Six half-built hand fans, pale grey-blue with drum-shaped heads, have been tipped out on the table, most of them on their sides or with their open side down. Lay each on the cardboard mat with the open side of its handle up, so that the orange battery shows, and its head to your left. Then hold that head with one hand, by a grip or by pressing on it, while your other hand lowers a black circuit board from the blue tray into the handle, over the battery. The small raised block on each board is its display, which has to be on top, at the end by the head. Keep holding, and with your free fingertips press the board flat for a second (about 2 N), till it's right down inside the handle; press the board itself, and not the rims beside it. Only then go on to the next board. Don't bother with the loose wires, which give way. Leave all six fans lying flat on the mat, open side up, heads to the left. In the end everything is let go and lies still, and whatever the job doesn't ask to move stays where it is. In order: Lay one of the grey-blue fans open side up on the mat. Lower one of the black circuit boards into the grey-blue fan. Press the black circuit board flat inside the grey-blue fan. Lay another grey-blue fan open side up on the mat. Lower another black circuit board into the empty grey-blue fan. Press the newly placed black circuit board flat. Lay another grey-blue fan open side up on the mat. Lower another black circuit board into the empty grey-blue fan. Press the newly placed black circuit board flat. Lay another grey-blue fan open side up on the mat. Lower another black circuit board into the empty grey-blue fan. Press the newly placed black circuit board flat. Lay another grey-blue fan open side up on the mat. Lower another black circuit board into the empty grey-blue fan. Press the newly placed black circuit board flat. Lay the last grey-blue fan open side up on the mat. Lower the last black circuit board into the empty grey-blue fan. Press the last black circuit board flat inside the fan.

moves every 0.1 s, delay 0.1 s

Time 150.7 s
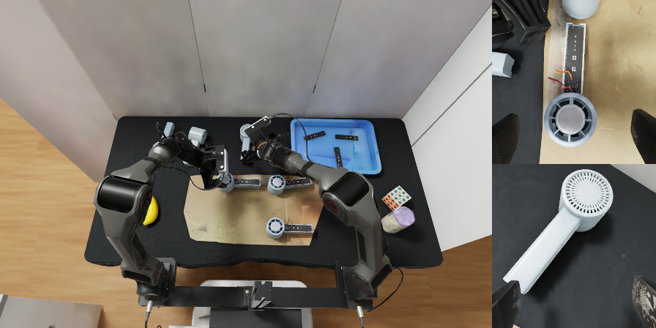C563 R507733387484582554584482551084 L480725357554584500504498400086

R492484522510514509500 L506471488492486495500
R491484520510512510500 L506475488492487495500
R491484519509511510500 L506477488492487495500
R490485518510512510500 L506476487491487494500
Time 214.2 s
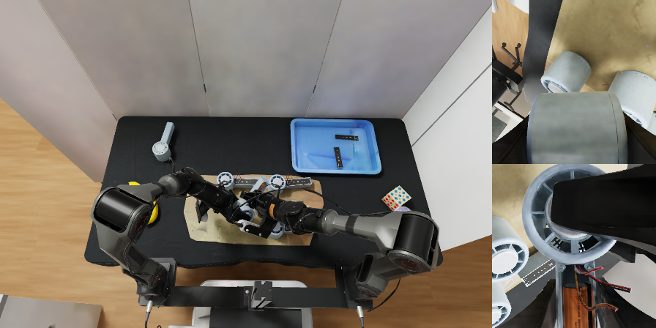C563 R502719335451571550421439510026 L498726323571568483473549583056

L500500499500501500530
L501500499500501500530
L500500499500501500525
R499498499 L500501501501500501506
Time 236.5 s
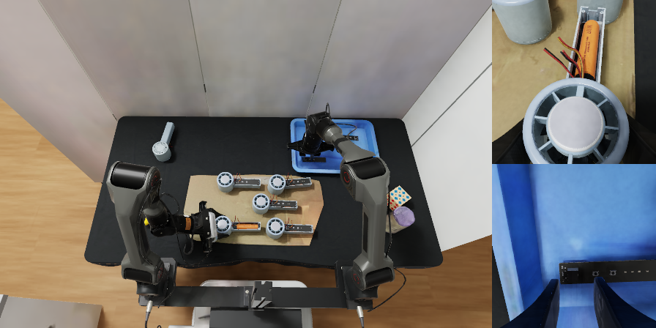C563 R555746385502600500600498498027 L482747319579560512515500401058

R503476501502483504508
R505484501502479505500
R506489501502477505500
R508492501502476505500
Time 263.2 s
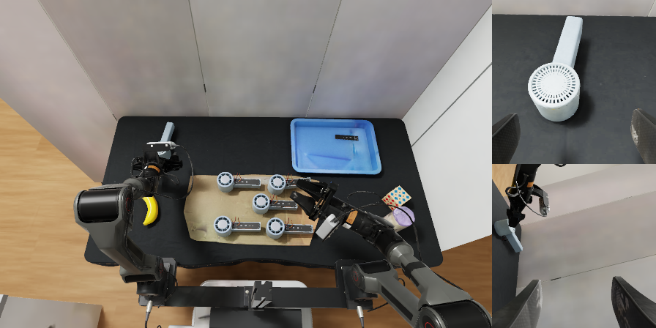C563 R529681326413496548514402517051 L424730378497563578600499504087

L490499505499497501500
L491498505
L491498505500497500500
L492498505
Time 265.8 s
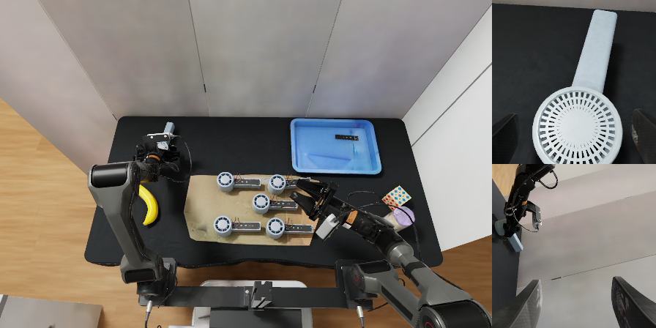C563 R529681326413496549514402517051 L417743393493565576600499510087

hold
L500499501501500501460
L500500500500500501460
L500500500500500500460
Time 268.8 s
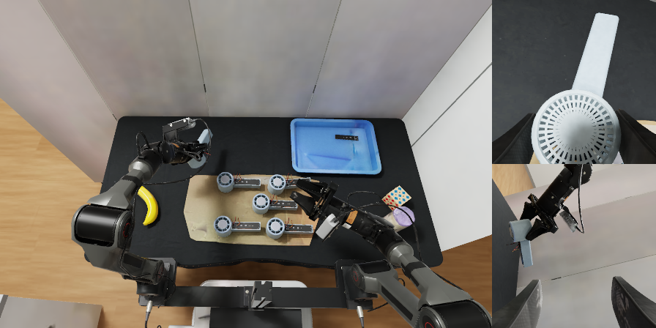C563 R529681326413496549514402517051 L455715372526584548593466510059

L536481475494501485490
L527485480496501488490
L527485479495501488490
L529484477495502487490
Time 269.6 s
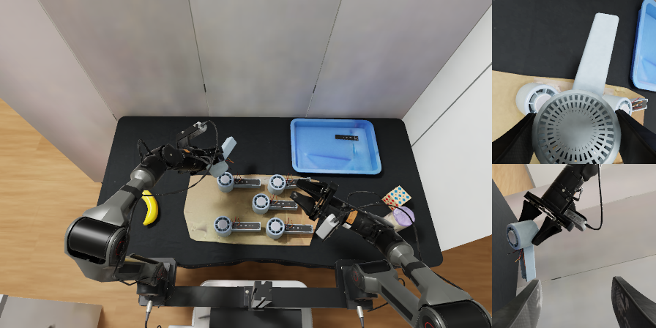C563 R529681326413496549514402517051 L473708361548579539582444513059

L535477469493503483490
L535476469492503483490
L534476469492503483490
L532475468492504483490
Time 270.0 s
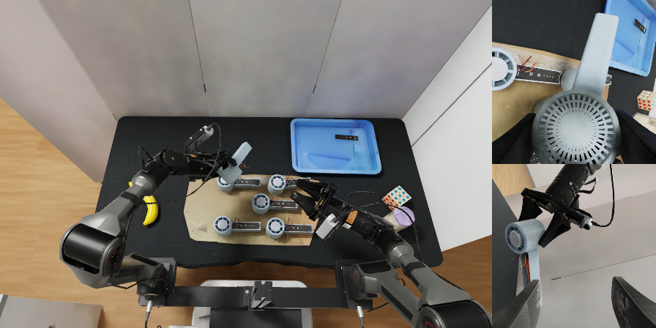C563 R529681326413496549514402517051 L486701351563571531570431517059

L532473467492504482490
L530474468492504483490
L529472467492504483490
L528471465492505482490
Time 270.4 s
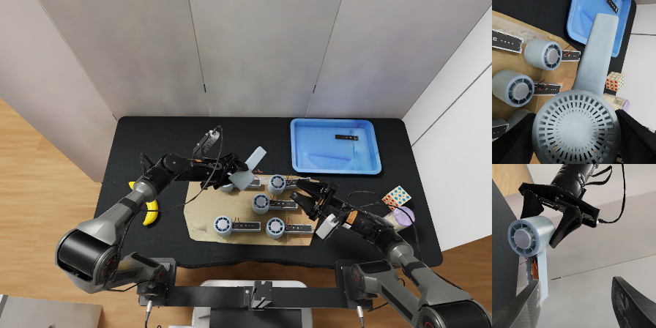C563 R529681326413496549514402517051 L495695343575561525558421522059

L526471467492504483490
L524471468492504483490
L520473471493505485490
L517475473493504486490
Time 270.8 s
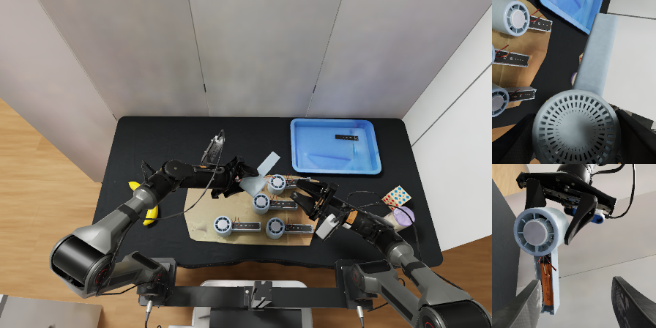C563 R529681326413496549514402517051 L503688335584550519545415528059

L514477476494504488490
L510482480496504491490
L508483482497504492490
L507484483497504493490
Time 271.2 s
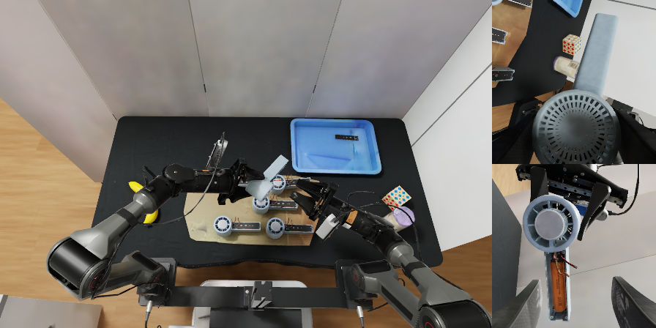C563 R529681326413496549514402517051 L507684331589543515537413532059

L507485484497504493490
L506485484497504493490
L506485484497504493490
L506485484498504494490
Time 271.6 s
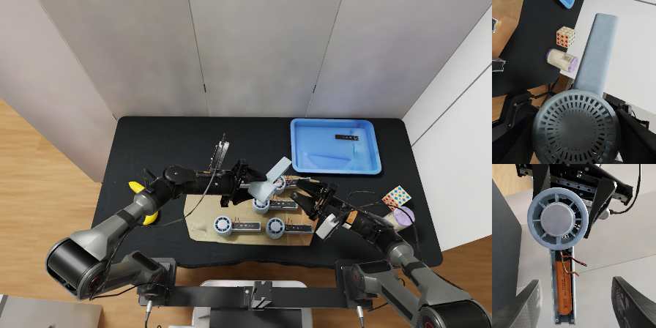C563 R529681326413496549514402517051 L508682328591540513534412534059

L505486484498504494490
L504487487498503495490
L502489489499503496490
L502490490499503496490
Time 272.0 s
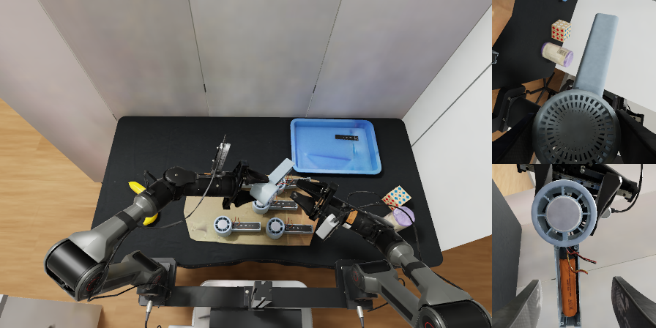C563 R529681326413496549514402517051 L510680326592537511531412536059

L501490491500503496490
L501491491500503496490
L501491491500503497490
L501492492500503498490
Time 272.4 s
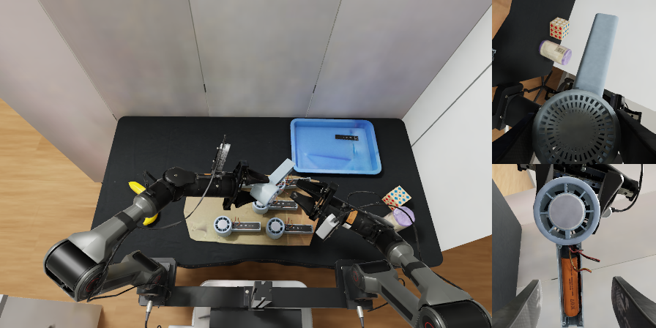C563 R529681326413496549514402517051 L510680325593536511530412536059

L501495495
L501497498
hold
hold
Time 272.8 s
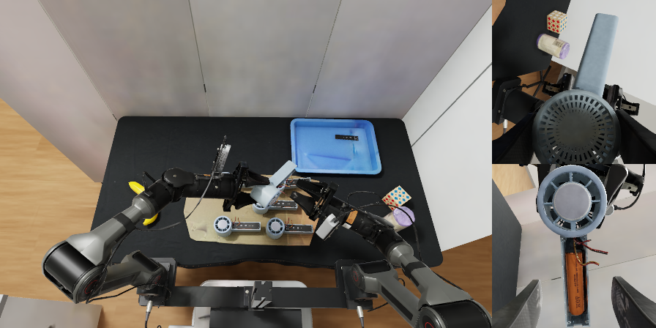C563 R529681326413496549514402517051 L510678324594534509529411536059

hold
R489498506500503499500
R480497512499505498500
R478496517499507498500
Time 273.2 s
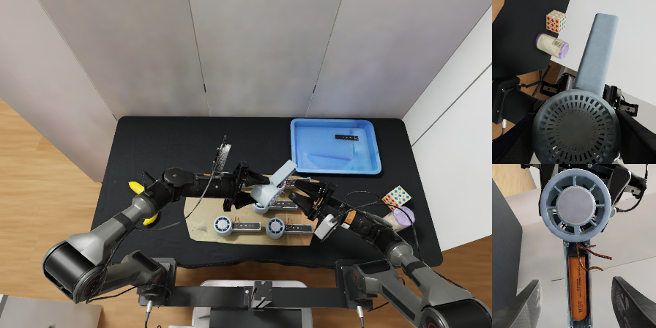C563 R527680326413497548513402516051 L510678324594534509529411536059

R482498519499507499500
R485501516498504500500
R487501512
R489501509
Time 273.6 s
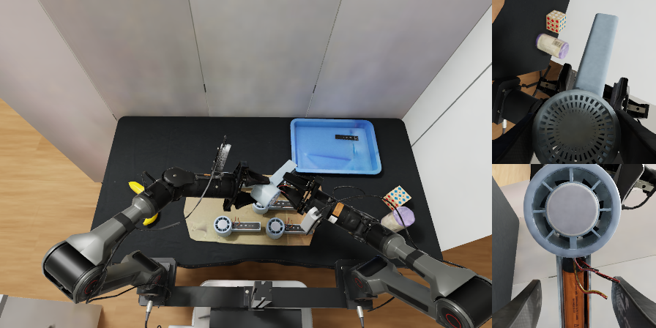C563 R520680331415499553511402516051 L510678324594534509529411536059

R492500506
R493500506
R493500506
R494500505
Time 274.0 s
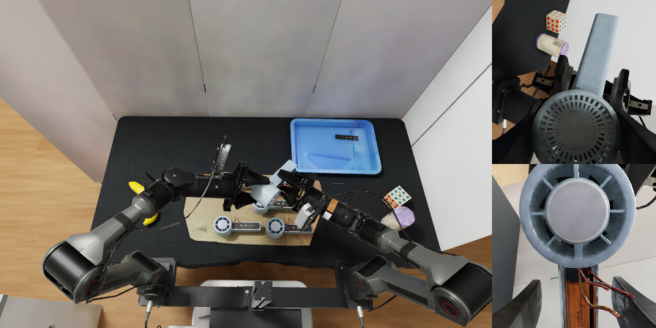C563 R517681333415499553511402516051 L510678324594534509529411536059

R496499504
R498499502
hold
hold
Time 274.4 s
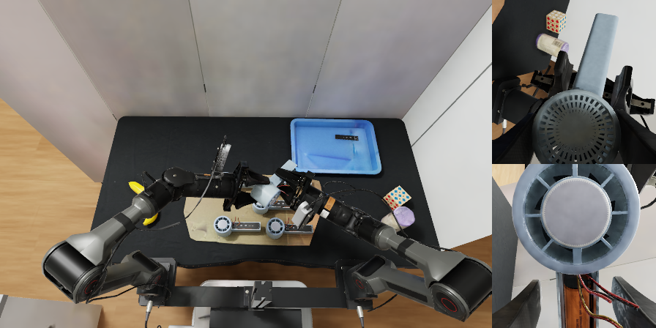C563 R516680334415499553511402516051 L510678324594534509529411536059

R500500501500501500460
R500500501500501500460
R500500501499501500463
R500501501499500500475
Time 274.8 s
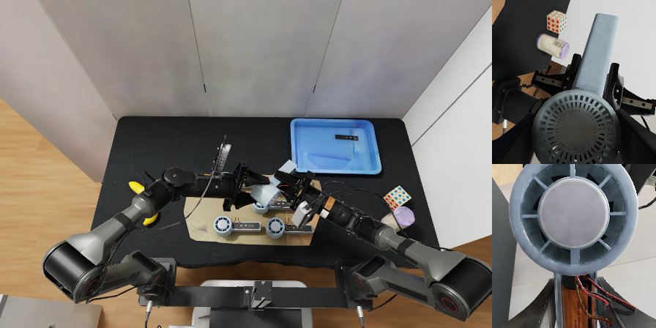C563 R516680334415499553511402516026 L510678324593534509529411536059

R500501501499500500475
R500501501499500500475
L500500499500500499527
L500500499500500499527
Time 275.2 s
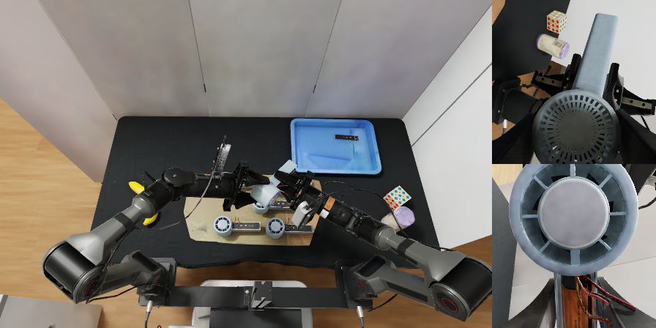C563 R516680334416499554511402516026 L510678324593534509529411536060

L500500500500500500523
R500496499 L499502499500500500505
R499494498 L499502499
R499494498 L499502499
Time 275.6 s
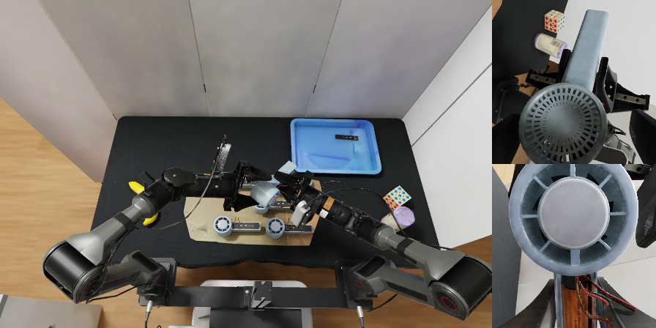C563 R516682335416502554510402518026 L510677324594533509528411536084

R500494499 L499502500
R500495499 L497501499
R500495499 L495501499
R500496499 L496501500
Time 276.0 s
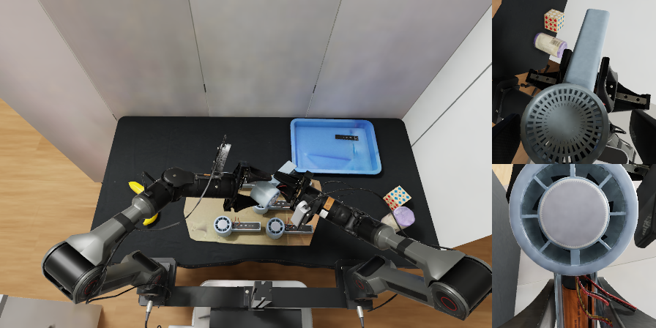C563 R516682335415501553510402518026 L510677324594533509528411535084

R501498500 L497502501
L498502502
L498502501
L498503501
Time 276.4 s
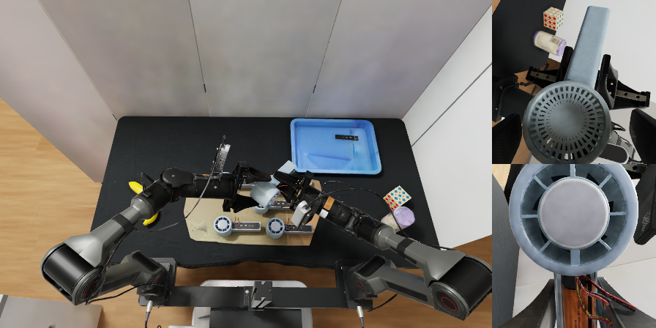C563 R516681334415500553511402518026 L510677323594533508528411535084

L498503501
L499502501
hold
hold
hold
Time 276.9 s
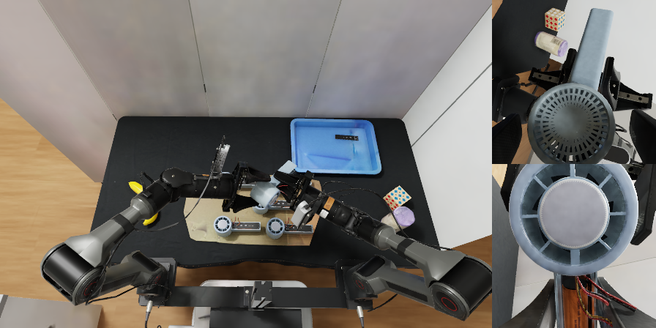C563 R516681334415500553511402517026 L510677323594533508528411535084

R500501500 L488496500
R499502500 L477492499
R497510502495500498490 L468489496501500501500
R495519503491500496490 L466489493
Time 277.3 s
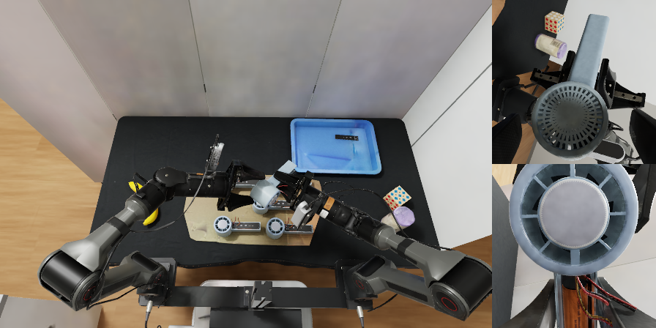C563 R516681334415500553511402517026 L505675324594533510528411535084

R491533506484501492490 L476493493500501501493
R488545508478502489490 L486497495499501501493
R486549509476503487490 L494500497
R487549510475505488490 L497502499501500501500
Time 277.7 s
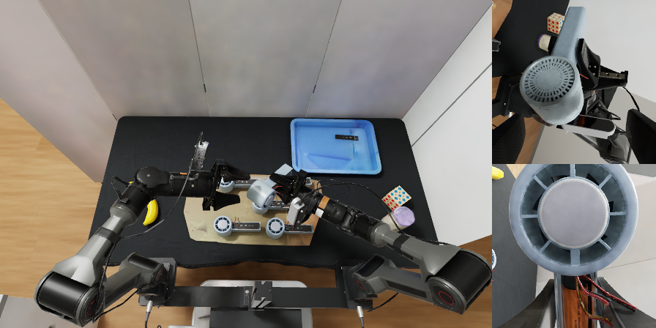C563 R514689336416513553504405530026 L497673323594534510529411535078

R487546511475506488490 L492505502505498505500
R487544512475508488490 L487508505509496509500
R485541512476509488490 L480511510513493513500
R484539511477510488490 L475514514515491516500
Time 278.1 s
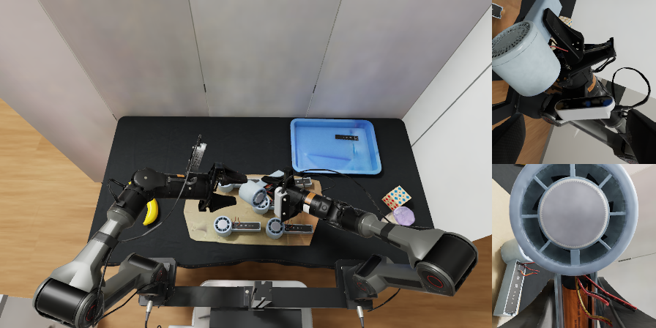C563 R509702339423536552496415553026 L494674322591539512534411530078

R482537510477510488490 L471515518516489517500
R481535509477510489490 L469515520516488517500
R478533506476511489490 L468514521516488517500
R476531504477511488490 L466512522516488517500
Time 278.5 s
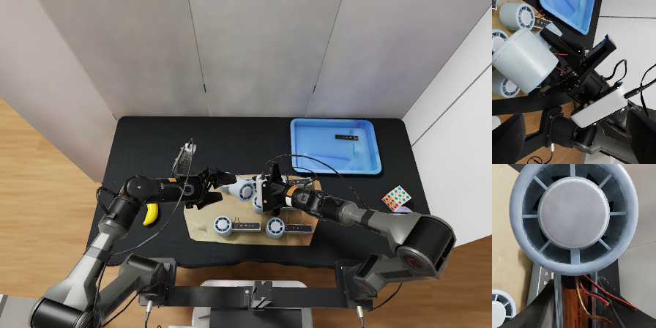C563 R503711343433556549495430572026 L485679326581551528548414518078

R474530500477510488490 L464511523516488517500
R474529497476509488490 L463510523516488517500
R472529492475507488490 L462508523517488517500
R471530488475507488490 L461506523517488517500
